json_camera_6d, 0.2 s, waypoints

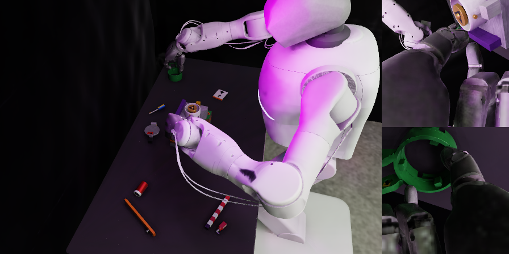R -80 -311 1589, 13 50 86, 87 36 -34, 50, tips -54 -64 202, -51 -123 201, -28 -77 98, -6 -78 91, 12 -85 82. L -15 -35 1131, 40 -14 91, -90 13 41, 5, tips -42 90 191, -42 101 190, -26 79 99, -6 81 93, 13 87 83. Camera 994, 0 -69 -72
{"right": {"position": [-0.080, -0.311, 1.589], "rotation": [0.480, -0.786, 0.390, 0.868, 0.360, -0.342], "gripper": 0.050, "thumb": [-0.054, -0.064, 0.202], "index": [-0.051, -0.123, 0.201], "middle": [-0.028, -0.077, 0.098], "ring": [-0.006, -0.078, 0.091], "little": [0.012, -0.085, 0.082]}, "left": {"position": [-0.015, -0.035, 1.131], "rotation": [0.175, 0.982, 0.074, -0.901, 0.130, 0.413], "gripper": 0.005, "thumb": [-0.042, 0.090, 0.191], "index": [-0.042, 0.101, 0.190], "middle": [-0.026, 0.079, 0.099], "ring": [-0.006, 0.081, 0.093], "little": [0.013, 0.087, 0.083]}}

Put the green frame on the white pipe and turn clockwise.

{"right": {"position": [-0.079, -0.309, 1.591], "rotation": [0.478, -0.787, 0.391, 0.869, 0.358, -0.341], "gripper": 0.077, "thumb": [-0.058, -0.055, 0.203], "index": [-0.055, -0.134, 0.202], "middle": [-0.028, -0.077, 0.098], "ring": [-0.006, -0.078, 0.091], "little": [0.012, -0.085, 0.082]}, "left": {"position": [-0.015, -0.035, 1.131], "rotation": [0.174, 0.982, 0.075, -0.901, 0.128, 0.414], "gripper": 0.005, "thumb": [-0.042, 0.089, 0.191], "index": [-0.042, 0.101, 0.190], "middle": [-0.026, 0.079, 0.099], "ring": [-0.006, 0.081, 0.093], "little": [0.013, 0.087, 0.083]}}
